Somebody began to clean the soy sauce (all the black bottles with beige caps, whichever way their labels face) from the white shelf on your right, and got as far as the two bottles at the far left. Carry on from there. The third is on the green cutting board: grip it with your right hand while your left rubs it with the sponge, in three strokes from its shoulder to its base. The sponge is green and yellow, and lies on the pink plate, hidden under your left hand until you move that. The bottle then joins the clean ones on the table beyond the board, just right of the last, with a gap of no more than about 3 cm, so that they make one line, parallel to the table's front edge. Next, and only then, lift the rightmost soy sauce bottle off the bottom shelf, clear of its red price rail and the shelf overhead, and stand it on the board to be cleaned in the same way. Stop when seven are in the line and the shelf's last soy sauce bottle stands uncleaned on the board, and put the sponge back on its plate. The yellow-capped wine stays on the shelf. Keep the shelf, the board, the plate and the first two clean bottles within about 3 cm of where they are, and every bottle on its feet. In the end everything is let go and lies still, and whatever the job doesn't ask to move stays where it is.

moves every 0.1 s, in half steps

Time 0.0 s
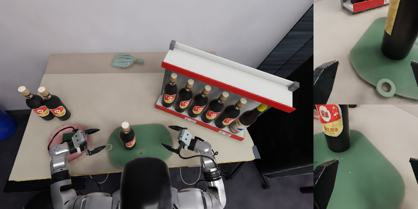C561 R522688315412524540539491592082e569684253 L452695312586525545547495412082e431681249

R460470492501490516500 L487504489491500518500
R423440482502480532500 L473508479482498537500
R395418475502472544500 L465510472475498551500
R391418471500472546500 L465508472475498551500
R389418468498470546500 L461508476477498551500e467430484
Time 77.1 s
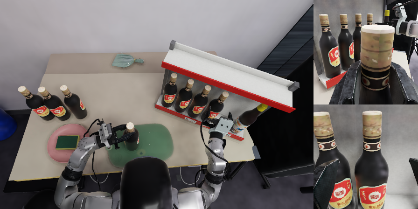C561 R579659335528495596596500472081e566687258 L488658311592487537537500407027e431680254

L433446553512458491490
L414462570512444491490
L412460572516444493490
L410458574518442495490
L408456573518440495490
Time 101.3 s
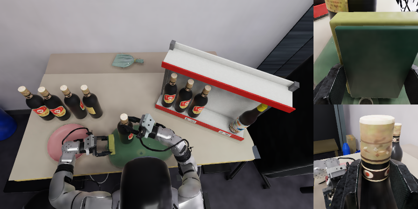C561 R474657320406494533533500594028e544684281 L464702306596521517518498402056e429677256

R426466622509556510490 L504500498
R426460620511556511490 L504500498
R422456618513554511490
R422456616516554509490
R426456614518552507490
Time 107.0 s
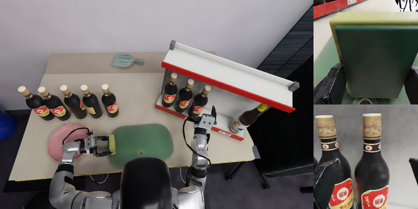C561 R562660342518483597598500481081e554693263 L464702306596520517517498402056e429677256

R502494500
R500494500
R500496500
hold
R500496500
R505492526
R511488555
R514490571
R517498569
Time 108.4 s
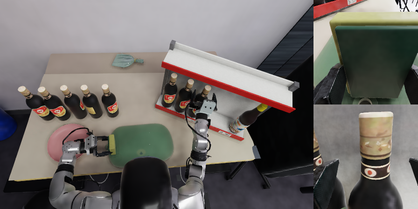C561 R566659358519484597598501481081e554687274 L464702306596520517517498402056e429677256

R498488500
R498486500
R498486500
R498488500
R498488500
R500488500
R498488500
R498488500
R498486500
R500488500
R498488500504500498460 L514462505502500496490
R498488500504500498460 L528422509502500492490
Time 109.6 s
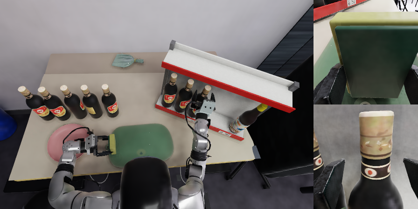C561 R566659358519484597598501481058e554687274 L465698306597520516517499401056e428675255

R500488500504500498460 L530398507502500490490
R498488500504500498460 L526394505501500490490
R498488500504500498465 L514400501500498492490
R498488500504498498468 L506402496
R498488500504498498468 L498406494
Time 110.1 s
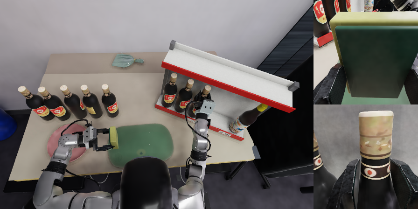C561 R566659358519484597598501481033e554687274 L469677306597516516517498401056e423665253

R498488500504500498469 L496406494
R496448496516500497490 L496438496
R496410492526500493490 L498468500
R497388488526500493490 L496490502
R499376484524500495473 L496494504
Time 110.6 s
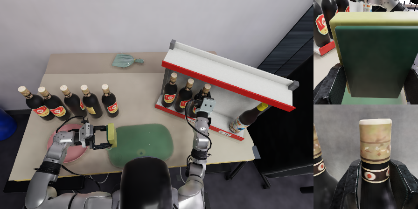C561 R566656359519485597598499481028e555685276 L469668305598514516517498401056e421659252

R495366478528498497473 L496494504
R493376474526498497473 L496494504
R475416441520480497490 L496494504
R462440410518462497490 L496494504
R445448391520448497490 L496496504
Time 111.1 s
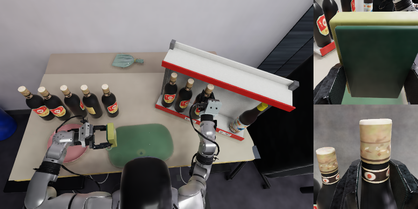C561 R563648350507484599600499493028e558684274 L469667306598514517517498401056e421658252

R433444393522442497490 L496498502
R415446404524438497490
R404454415522436499490
R387466430520432501490
R379472438518432501490
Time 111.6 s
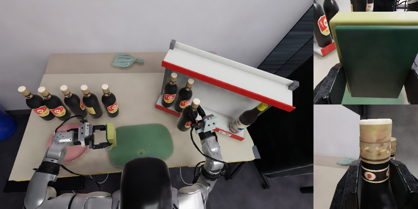C561 R543648333462483591592500539028e561688265 L469667306597514517518499402056e421658252

R377478444518436503490
R377478444518438503490
R377482444518442505490
R379482444516444505490
R379482442516446507490
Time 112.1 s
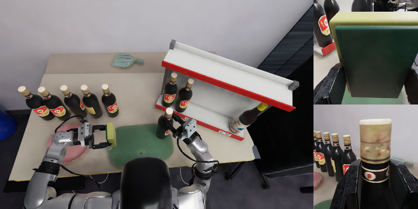C561 R516652323426483565566501575028e558690265 L468667306597514517518499402056e421658252

R381482444516450507490
R381482444518450507490
R381482444516448509490e472498531
R387484446514448509490
R390486448511448511490
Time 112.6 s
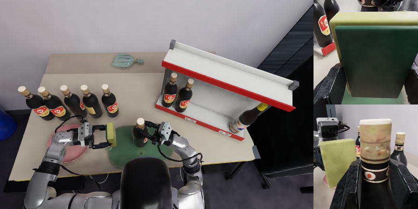C561 R489656312407483533533500594028e552691269 L468667306597514517518499402056e421658252

R426500462511462513490
R457514476513476513490
R486514491511492511490 Le500490502
R496504496511498511490 Le500490502
R500488492509498510490
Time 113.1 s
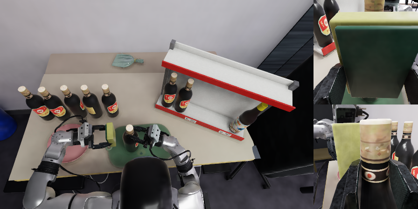C561 R481663309404482520520500598028e549692268 L468667306597515517518499402056e421657252

R500496498504500504490
R500502500500500500490
R502508502498502500490
R500506502
R500506500
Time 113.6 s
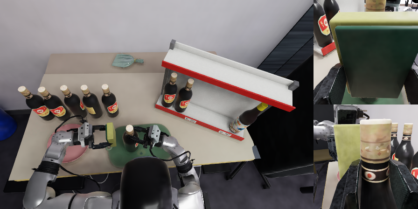C561 R481663309404481520521499598028e549693268 L468667306597514517518499402056e421657252

R500506500
R500506500
R500506500
R500506500
R500504502
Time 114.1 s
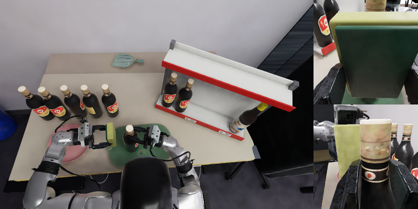C561 R482663309404480520521499598028e549693267 L468667306597514517518499402056e421657252

R500504502
R500504502
R500504500
R500504500
R500504500
R500504500
R500508502496500496490 L512492509502500492490
R500512502496500496490 L523482515503500484490
R500516502494500496490 L535480514501500480490
R500522504494500494490 L544482510501500482490
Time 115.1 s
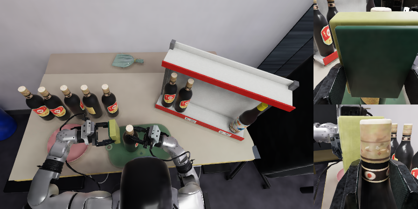C561 R481663309404480520521499598028e549693267 L473664308598505518518499402056e422660254

R498524504492500492490 L532500504500502492490
R498528506490502492490 L516520499
R496526506492502492490 L504552498495500514490
R494526506492502492490 L502574500497500524490
R496524504492500492490 L500592500497500520490
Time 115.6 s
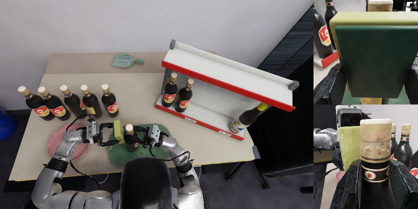C561 R481663310405479522522500598028e549693267 L476669309598507518518502402056e423664255

R496524502492500492490 L502614496493500514490
R498524502492500492490 L502626494492502504490
R498524502492500492490 L504614494500504498490
R500526502492500492490 L502614494
R500526502492500492490 L504614490498502500490
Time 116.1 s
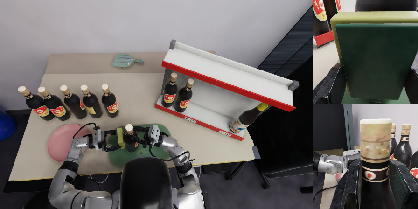C561 R481663310405480522522500598028e549693267 L475693310598506519519499402056e429676257

R502526502492500492490 L505596488
R502526502492500492490 L504576490
R504518502494500494490 L489542485500506506490
R504512500496498496490 L469516484500506508490
R504506498498498498490 L465424484497506512490
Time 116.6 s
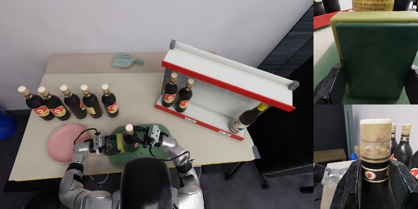C561 R481663310404480521522500598028e549693267 L472702309598509519519499402056e433680258

R502500496500498498490 L465344488497502514490
R502504498 L502290490500506500490
R502510500496498496490 L538280494501506480490
R502516500496498496490 L552350499501504474490
R500520502494500494490 L554418501501502476490
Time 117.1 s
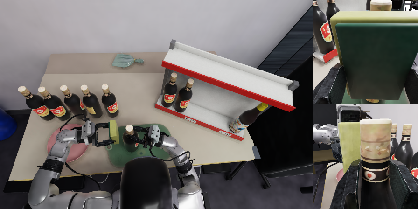C561 R481663309404480520521499598028e549693267 L473665308598506518518499402056e422660254

R498524504492500492490 L536484502501502488490
R498528504490502492490 L516514501
R496526504490502492490 L506550500497500514490
R494526504492502492490 L504574500497500524490
R496526504492500492490 L502592498495500520490
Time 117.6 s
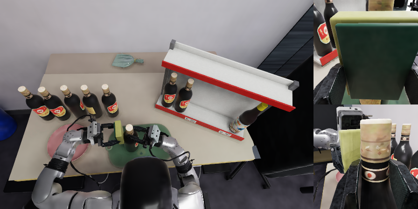C561 R481663310405480522522500598028e549693267 L476670309598508518518500402056e423664255

R496526502492500492490 L502606498495500512490
R498524502492500492490 L502616496496502502490
R498524500492498492490 L504624494496502500490
R500526502492500492490 L504618490
R500524502492500492490 L504614490498504500490
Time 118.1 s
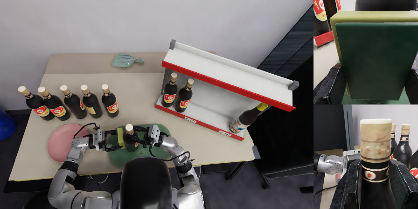C561 R481663310405479522522500597028e549693267 L476693310598506519519499402056e429676257

R502524502492500492490 L505596488
R502526502492500492490 L504578490500504504490
R504518500494498494490 L487542485500506506490
R504512500496498496490 L465516484500506508490
R504506498498498498490 L461424484497504512490
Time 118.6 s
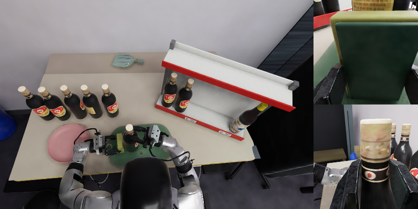C561 R481663310404480521522500598028e549693267 L471702308598509519519499402056e433680258

R502500496500496498490 L462344490497502514490
R502504498498498498490 L504290490500506498490
R500510498496498496490 L538280496501506480490
R500516500494500494490 L554350499501504474490
R500520502494500494490 L556418501501502478490
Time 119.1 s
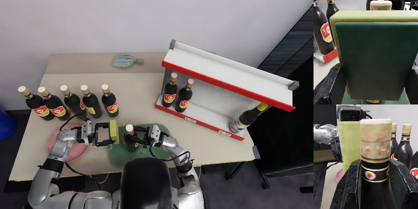C561 R481663309404480521522499598028e549693267 L473665308598506518518500402056e422660254

R498524502492500492490 L538486502499502488490
R498528504492500492490 L516514501
R496526504492500492490 L506550500497500512490
R494524504492500492490 L504574498497500524490
R496524502492500492490 L504592498497500520490
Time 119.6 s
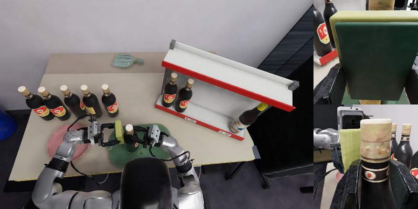C561 R481663310404480521522499598028e549693267 L476670309598508518518500402056e423664256

R496524502492500492490 L502604498497500514490
R498524502492500492490 L502616496496502502490
R498524502492500492490 L504628494496502502490
R500524500492500492490 L504620490
R500524500492500492490 L507614488498504500490
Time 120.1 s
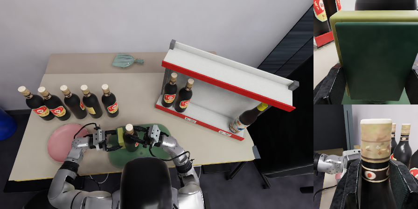C561 R481663310404480522522499597028e549693267 L476690310598506519519500402056e428676257

R500524502492500492490 L507596488
R502524502492500494490 L504578490498504504490
R502510498496498498490 L485542485498506506490
R504498496500496500490 L463516484498506508490
R502498496 L443494481497504512490
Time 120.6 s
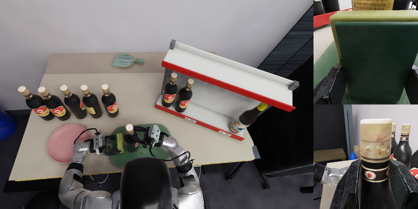C561 R481663310404480522522499597028e549693267 L474704308598508518518498402056e434682259

R500502496 L429484484497502514490
L455488488498502508490
L482494493
L498498496
hold
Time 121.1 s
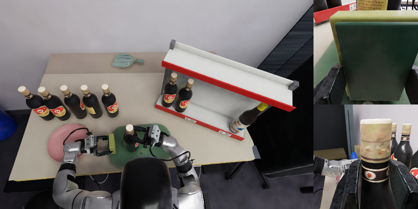C561 R482663310404480521521499598028e549693267 L464702307597514518518499402056e431679258

hold
hold
hold
R500476494506498506490
R499452490511498513490
R498434498511498513490
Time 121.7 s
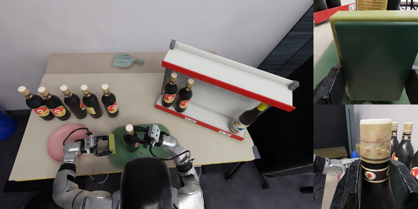C561 R481663309404483520520500598028e549692269 L464702307598513517518499402056e431678258

R500420506511498513490
R495420554513520515490
R493422596519542521490
R490436628519556519490
R489440634519560517490
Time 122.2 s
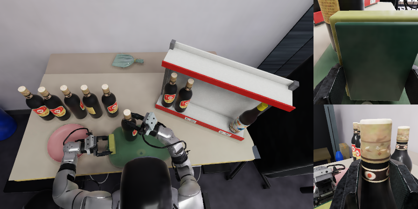C561 R478660327410485541541502591028e542689277 L464702307598513517518499402056e431678258

R487436630521558517490
R486430625523558517490
R488430622525558515490
R488428618527556513490
R494446580527538513490
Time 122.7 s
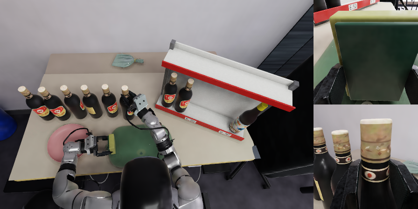C561 R475661354431486571572501570028e529682284 L464702307598513517518498402056e431678258

R498462542527522513490
R498470510525510513490
R494458498525504513490
R496470494516502507490
R498484494508502502490
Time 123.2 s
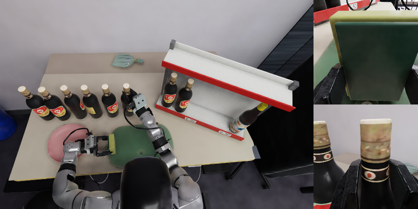C561 R476666360440481577579500562028e526680285 L464702307598514517517498402056e431678258

R498496496504502500490
R498506498500500500490
R496506498
R496504498
R498504498
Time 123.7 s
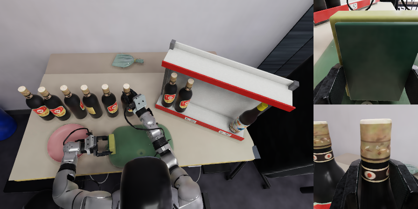C561 R476666360440480577579500562028e526681285 L464702307598514517517498402056e431678258

hold
hold
hold
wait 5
R500500500500502498540
R500500498500502498540
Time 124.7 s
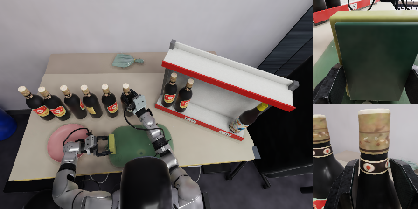C561 R476670360440485578579501561045e527682283 L464702307598514517517498402056e431678258

R526492467504502500540
R547460434512500507527
R578446430516512507513
R595434441516524505505
R612432456516536505500
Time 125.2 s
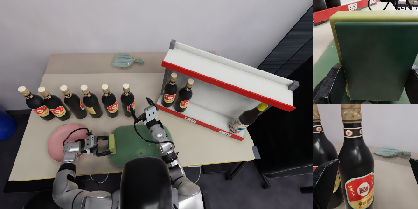C561 R493672349450488586586500550081e535692273 L464702307598514517517498402056e431678258

R628436466516544505500
R637438481516550505500
R643440491514554503500
R644442501514554503500
R648446507512554503500
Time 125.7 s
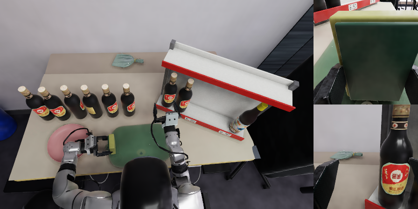C561 R523666347486486598599499514081e541695266 L464702307598513517517498402056e431678258

R648448513512554503500
R649448518510554502500
R596454511512536501500
R546470504510516501500
R510474499510504501500
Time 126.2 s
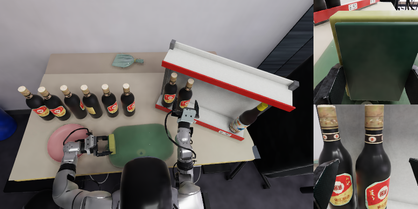C561 R545663349513486598599499486081e543693269 L464702307598513517517498402056e431678258

R504472498510500501500
R500470498510500501500
R500470498512500501500
R498468498512500501500
R498468498512498501500
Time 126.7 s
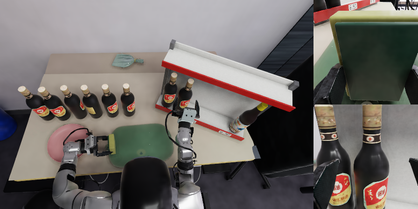C561 R545663350514487598599499486081e544693269 L464702307598513517517498402056e431678258

R498470498512498501500
R498470498512498501500
R498470498512500501500
R498470498512500501500
R498470498512500501500
R501460526512498501500
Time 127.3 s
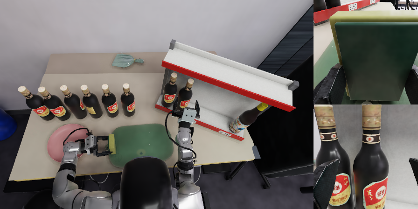C561 R545662350514486598599499486081e544693270 L464702307598513517517498402056e431678258

R505448556512498501500
R510450573510500502500
R512464573508500502500
R511474559508500502500
R510474547510500501500
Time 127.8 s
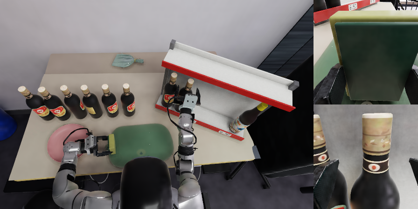C561 R547660364514487598599499485081e543686280 L464702307598513517517498402056e431678258

R505470524512500501500
R501464510514498501500
R500460500514498501500
R498458498514498499500
R498458498514500499500
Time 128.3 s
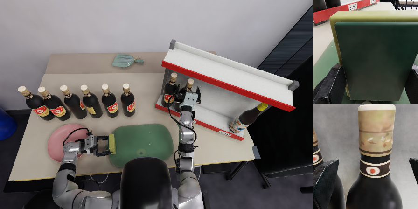C561 R548661367514488598599499485081e543685281 L464702307598513517517498402056e431678258

R496460498514498501500
R496460498514498501500
R496460498514498501500
R496460498514498501500
R496460498514498501500
R496468498510500501500
R498478500506500500500
R500488500
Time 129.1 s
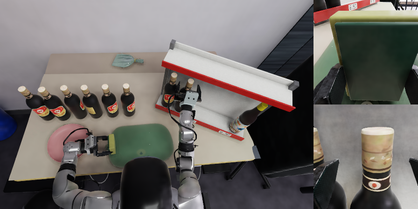C561 R547656367514483598599500486081e543684282 L464702307598513517517498402056e431678258

R500494500
R500496500
R500496500
R500496500
R500496500
R500496500
R500496500
R500496500
R500496500
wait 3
R502506498
R504514496
R502516496
R500512498
